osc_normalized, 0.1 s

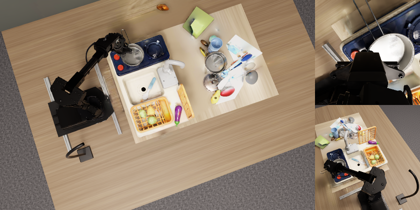R 205 166 147, 7 -4 -100, 88 -46 8, 3. Camera 222 -209 1243, 5 11 -99, 95 -32 1

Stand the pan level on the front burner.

[0.000, 0.002, 0.003, 0.009, -0.013, 0.001, 1.00]
